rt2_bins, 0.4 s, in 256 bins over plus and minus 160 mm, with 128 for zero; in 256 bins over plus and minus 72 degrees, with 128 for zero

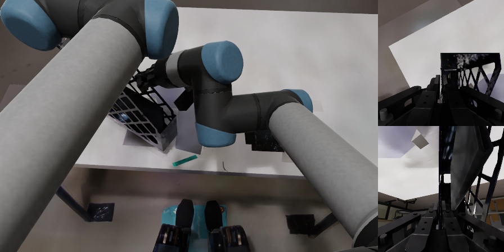R 726 189 220, 39 68 -62, -87 50 0, 4. L 712 308 307, 18 32 -93, 87 -49 0, 4. Camera 236 27 762, 54 5 -84, 8 -100 0

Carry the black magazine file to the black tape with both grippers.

0 127 52 128 128 128 104 254 150 51 128 128 128 103 255
